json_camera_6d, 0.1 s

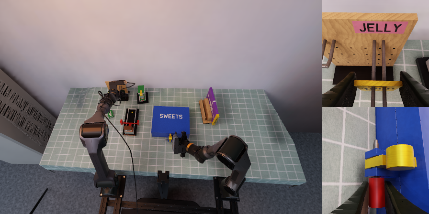R 86 196 1063, -50 -17 85, 3 -98 -18, 16. L -261 -89 1140, 4 -25 97, 100 -1 -4, 46. Camera 1053, -2 -50 -86
{"right": {"position": [0.086, 0.196, 1.063], "rotation": [-0.864, 0.067, -0.500, 0.027, -0.984, -0.177], "gripper": 0.016}, "left": {"position": [-0.261, -0.089, 1.140], "rotation": [-0.020, -0.967, -0.254, 0.999, -0.010, -0.042], "gripper": 0.046}}

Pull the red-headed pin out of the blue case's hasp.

{"right": {"position": [0.099, 0.197, 1.064], "rotation": [-0.863, 0.070, -0.501, 0.024, -0.984, -0.179], "gripper": 0.011}, "left": {"position": [-0.263, -0.078, 1.129], "rotation": [-0.021, -0.966, -0.259, 0.999, -0.011, -0.039], "gripper": 0.041}}
